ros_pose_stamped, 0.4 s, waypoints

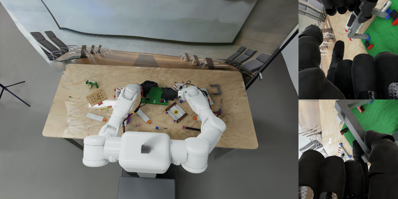R 535 -113 84, 28 22 -94, -6 -97 -24, 11, tips 14 -134 184, 14 -155 183, -3 -130 114, 11 -124 105, 25 -126 96. L 552 -49 174, 9 -99 7, 60 -1 -80, 30, tips -19 136 202, -15 166 189, -25 138 99, -4 131 97, 12 130 94. Camera -166 -34 1308, 47 3 -88, 5 -100 -1
right_pose: {position: {x: 0.5350, y: -0.1134, z: 0.0837}, orientation: {x: -0.982, y: 0.049, z: -0.137, w: 0.117}}
right_gripper: {position: 0.0107}
right_thumb: {thumb_x: 0.0136, thumb_y: -0.1342, thumb_z: 0.1836}
right_index: {index_x: 0.0142, index_y: -0.1549, index_z: 0.1830}
right_middle: {middle_x: -0.0034, middle_y: -0.1303, middle_z: 0.1141}
right_ring: {ring_x: 0.0111, ring_y: -0.1239, ring_z: 0.1052}
right_little: {little_x: 0.0249, little_y: -0.1265, little_z: 0.0964}
left_pose: {position: {x: 0.5523, y: -0.0490, z: 0.1735}, orientation: {x: 0.183, y: 0.655, z: -0.685, w: 0.261}}
left_gripper: {position: 0.0299}
left_thumb: {thumb_x: -0.0187, thumb_y: 0.1363, thumb_z: 0.2022}
left_index: {index_x: -0.0153, index_y: 0.1657, index_z: 0.1891}
left_middle: {middle_x: -0.0247, middle_y: 0.1382, middle_z: 0.0988}
left_ring: {ring_x: -0.0038, ring_y: 0.1305, ring_z: 0.0974}
left_little: {little_x: 0.0117, little_y: 0.1296, little_z: 0.0937}

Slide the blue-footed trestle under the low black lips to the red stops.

right_pose: {position: {x: 0.5360, y: -0.1053, z: 0.0845}, orientation: {x: -0.982, y: 0.055, z: -0.138, w: 0.119}}
right_gripper: {position: 0.0000}
right_thumb: {thumb_x: 0.0131, thumb_y: -0.1344, thumb_z: 0.1838}
right_index: {index_x: 0.0139, index_y: -0.1555, index_z: 0.1835}
left_pose: {position: {x: 0.5522, y: -0.0488, z: 0.1729}, orientation: {x: 0.182, y: 0.656, z: -0.685, w: 0.261}}
left_gripper: {position: 0.0284}
left_thumb: {thumb_x: -0.0190, thumb_y: 0.1359, thumb_z: 0.2024}
left_index: {index_x: -0.0154, index_y: 0.1658, index_z: 0.1891}
